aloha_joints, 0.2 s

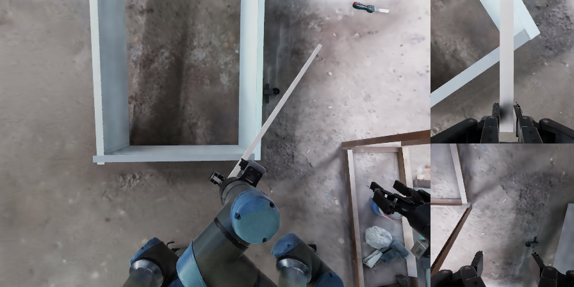R joints 45 -127 111 -95 -71 -42, 374 -310 415, 47 0 -88, -1 100 -1, 63. L joints 48 -108 104 -89 -86 -188, 375 110 337, 7 1 -100, -56 -83 -5, 20. Camera 444 188 993, 8 -6 -100, 0 -100 6
[0.832, -1.886, 1.814, -1.546, -1.510, -3.275, 0.22, 0.784, -2.214, 1.937, -1.667, -1.238, -0.725, 0.72]

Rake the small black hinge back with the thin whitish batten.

[0.652, -1.933, 1.915, -1.571, -1.516, -3.309, 0.00, 0.846, -2.162, 1.943, -1.707, -1.251, -0.729, 0.73]
